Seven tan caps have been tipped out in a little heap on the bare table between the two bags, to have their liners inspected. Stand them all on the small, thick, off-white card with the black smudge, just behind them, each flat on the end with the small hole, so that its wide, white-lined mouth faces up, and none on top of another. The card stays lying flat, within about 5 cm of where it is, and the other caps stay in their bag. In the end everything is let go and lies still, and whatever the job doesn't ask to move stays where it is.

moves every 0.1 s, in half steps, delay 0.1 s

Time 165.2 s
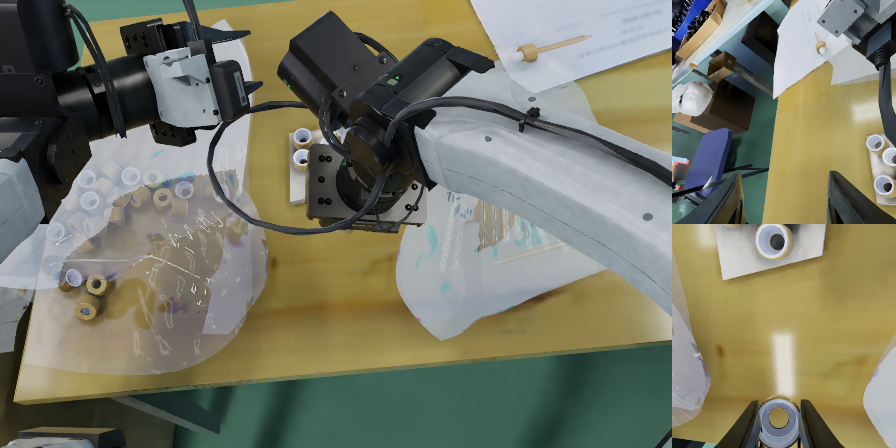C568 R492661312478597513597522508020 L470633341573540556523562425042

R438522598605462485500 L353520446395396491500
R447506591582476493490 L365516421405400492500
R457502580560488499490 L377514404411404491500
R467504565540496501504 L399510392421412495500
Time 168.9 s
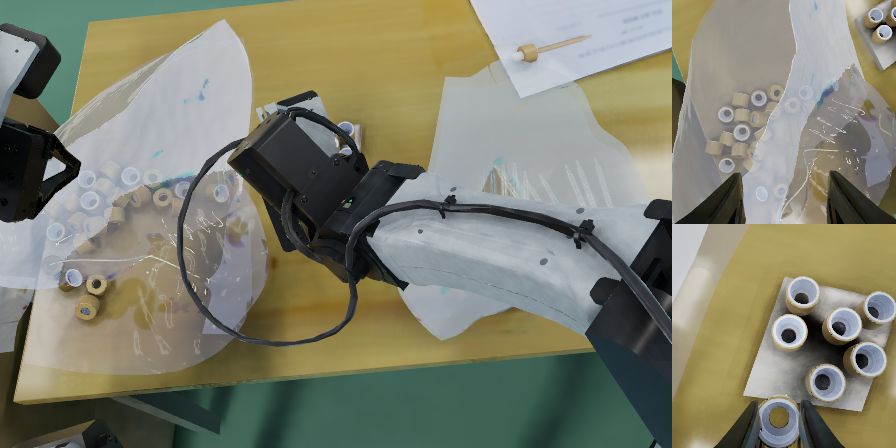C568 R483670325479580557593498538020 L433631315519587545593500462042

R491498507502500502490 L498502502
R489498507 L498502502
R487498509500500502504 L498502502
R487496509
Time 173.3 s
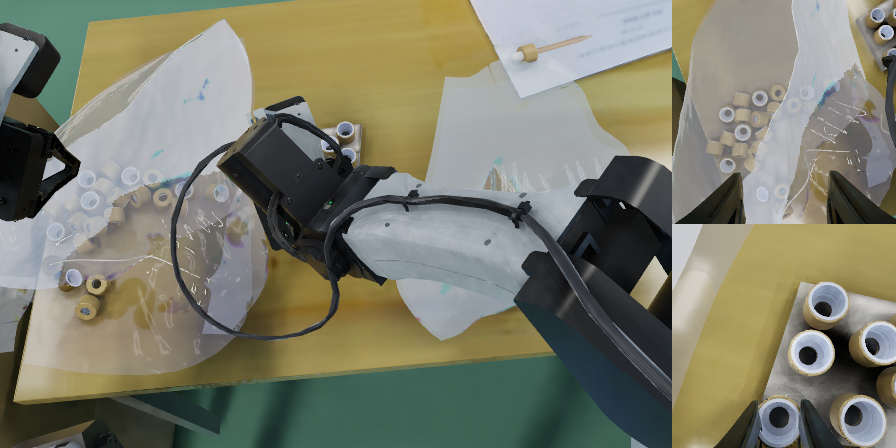C568 R479676328479579557593498537020 L433631315518587545593500463042

R500502502498498502490
hold
R500502496498498500504
R500502496
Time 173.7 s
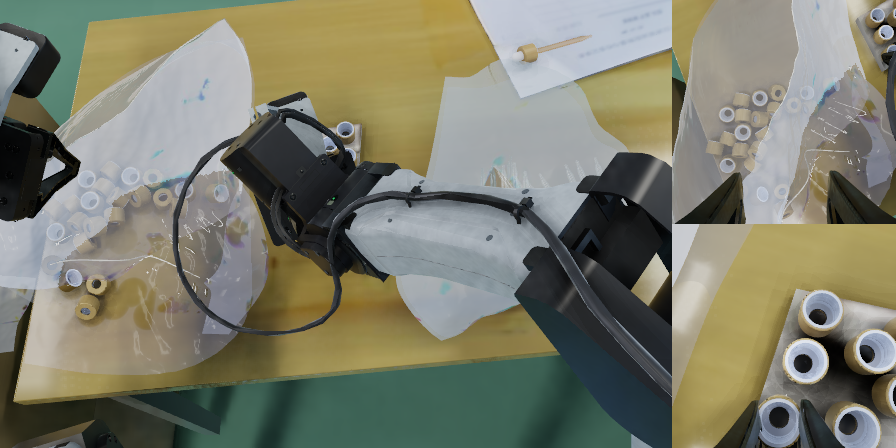C568 R479676329478579558593498537020 L433631315518587545593500463042

R500502496498498500490
R500502496
R500502496498500500504
R500502496
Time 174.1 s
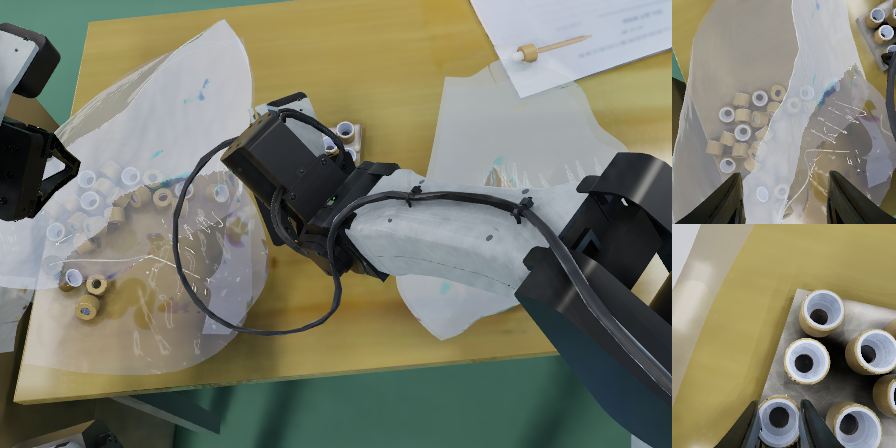C568 R479676329478579557593498538020 L433631315518587545593500463042

R500502496498500500490
R502502496
R500502496498500500504
R500502496
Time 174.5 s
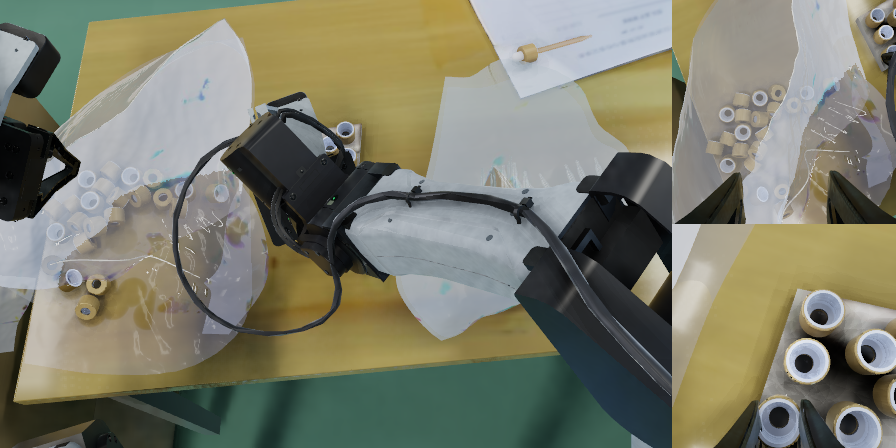C568 R479676329478579557593498538020 L433631315518587545593500463042

R500502496498500500490
R502502496498500500514
R502502496498500500509
R500502496498500500505
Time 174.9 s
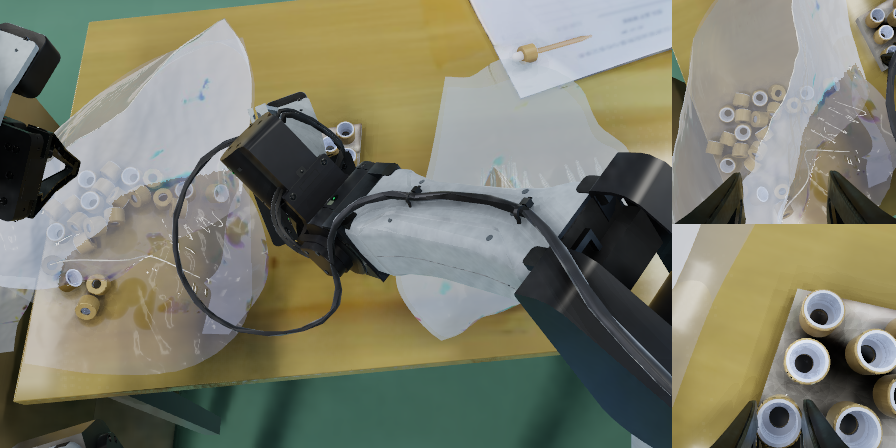C568 R479676329478579557593498538027 L433631315518587545593500463042

R502502498
R502502498
R500502496
R500502496
R502502498
R500502496
R500502496
hold
R503490494
R505478488
R507460483
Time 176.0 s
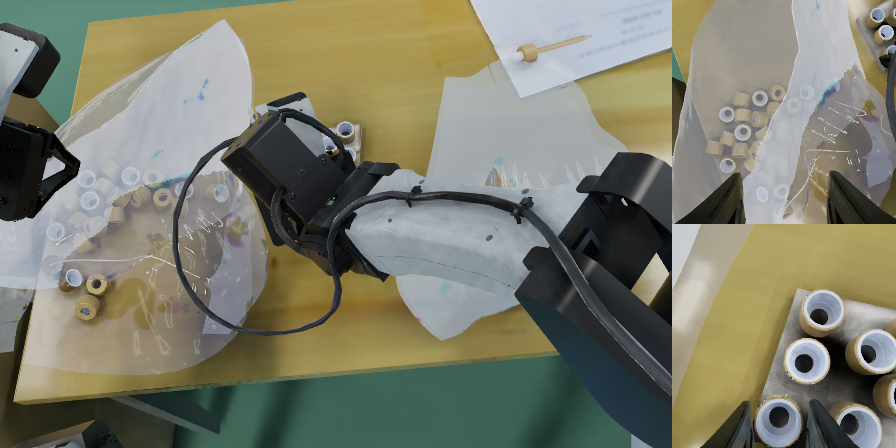C568 R479676329478579557593498538029 L433631315518587545593500463042

R508440477
R520408474
R534388471502500506500
R555374463502500506508
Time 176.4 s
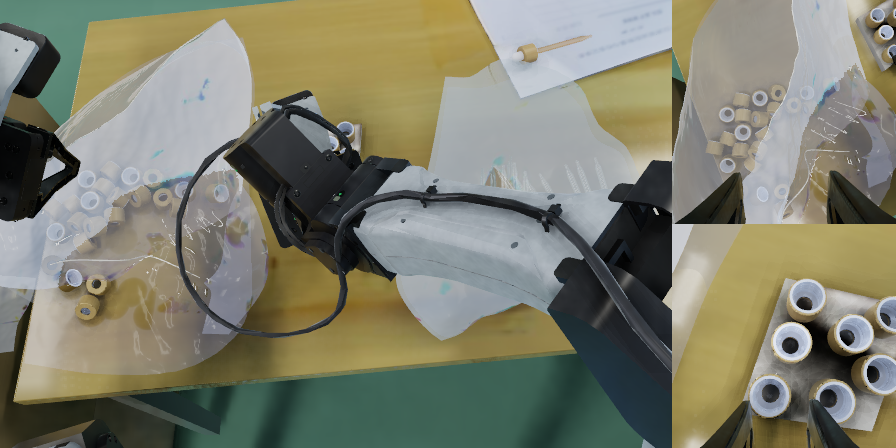C568 R482671327480580556593497538029 L433631315518587545593500463042

R575376456500500502508
R596388448498500498511
R614404442493500493506
R615424438491498491508
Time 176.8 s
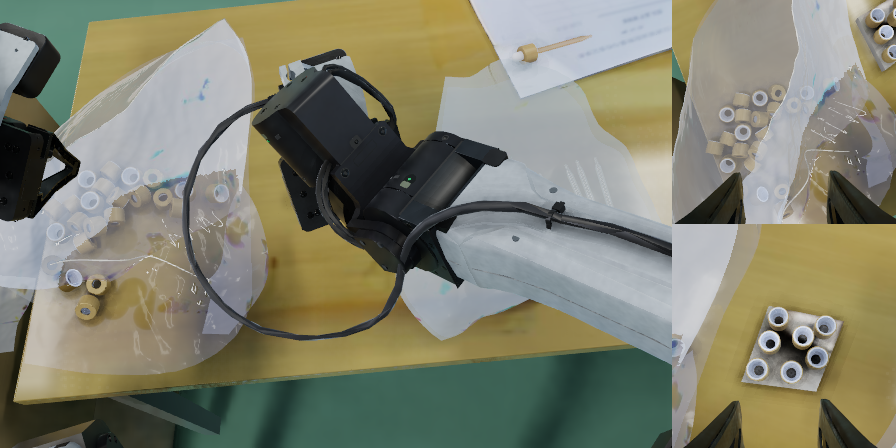C568 R489651324475576560593501537039 L433631315518587545593500463042

R609436439491496491506
R591458442491496489506
R576472449491496489500
R549492460491496491500
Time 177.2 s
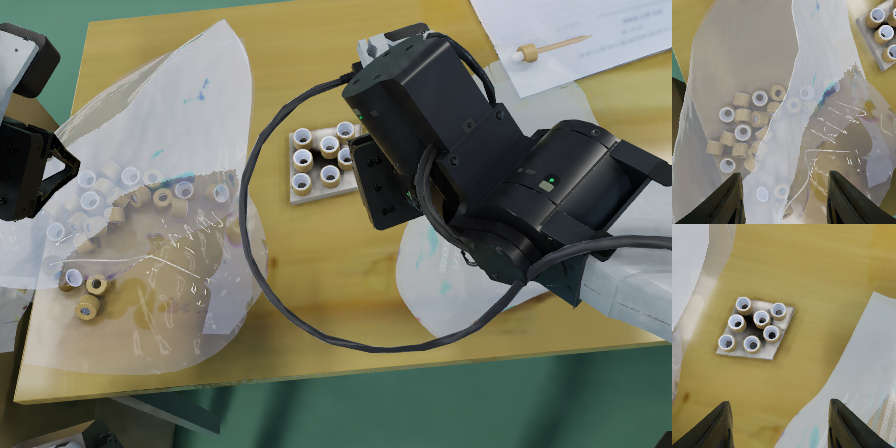C568 R505636317476576560593501536049 L433631315518587545593500463042

R532502473493496493500
R516504481496496496500
R513502485
R511500485
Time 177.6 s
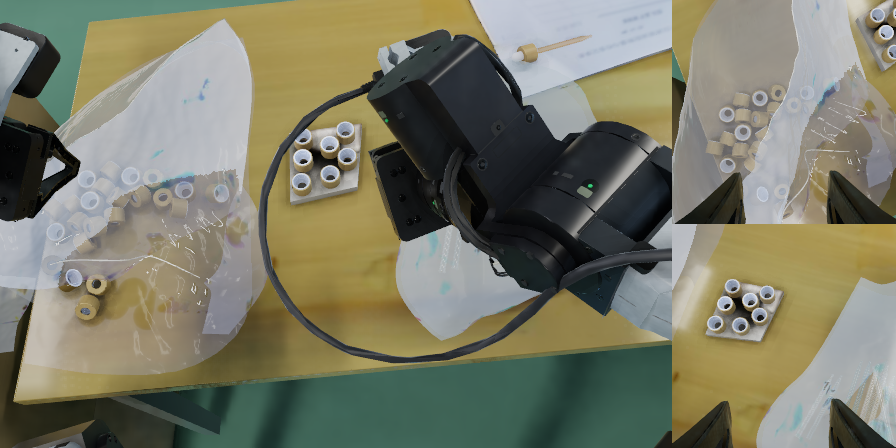C568 R508635315478579558593499537049 L433631315518587545593500463042

R511500487
R511500487
R511500487
R511500487
R511500487
R509498489
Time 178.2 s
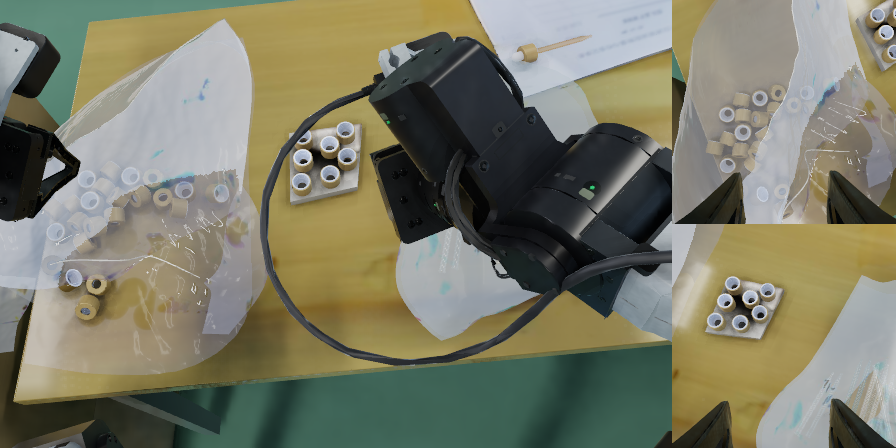C568 R509636314478579557593499537049 L433631315518587545593500463042

R505498494
R504500498
hold
hold
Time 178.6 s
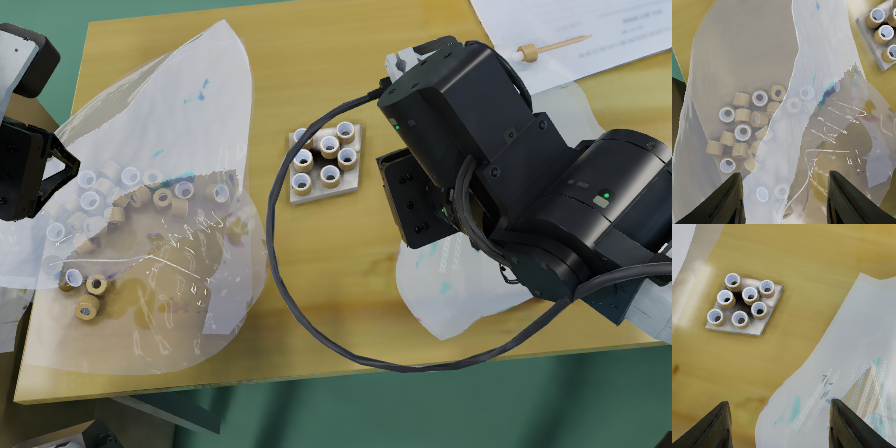C568 R510635313478579557593499538049 L433631315518587545593500463042

hold
hold
hold
hold
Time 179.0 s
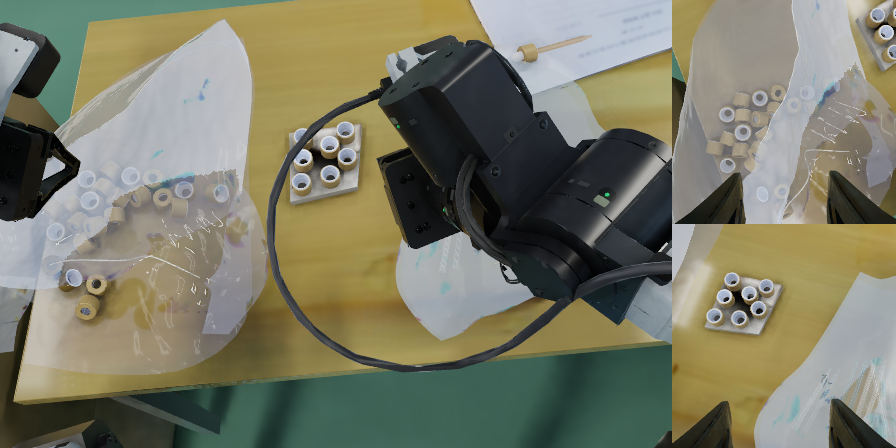C568 R510635313478579557593499538049 L433631315518587545593500463042

hold
hold
hold
hold
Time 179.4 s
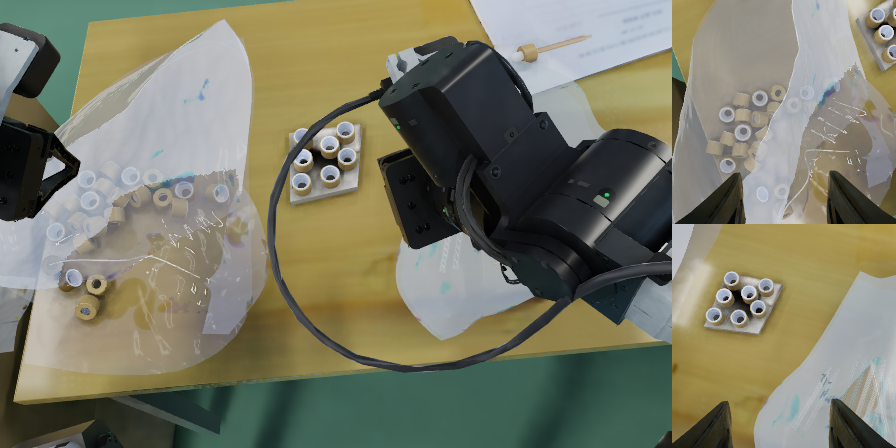C568 R510635313478579557593499538049 L433631315518587545593500463042

hold
hold
hold
hold
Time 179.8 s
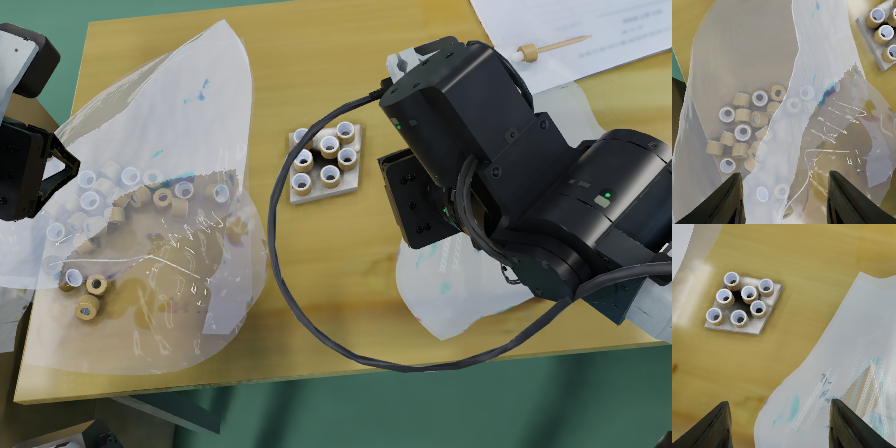C568 R510635313478579557593499538049 L433631315518587545593500463042

done
